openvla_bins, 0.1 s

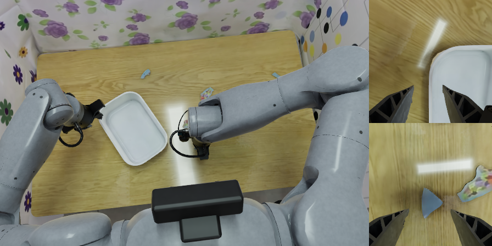R 55 69 927, -1 28 96, -7 -96 28, 52. L -288 1 886, 10 18 98, 81 -58 3, 37. Camera 960, 0 -27 -96

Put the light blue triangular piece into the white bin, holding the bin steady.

128 128 128 128 128 128 160 127 128 128 128 127 128 111
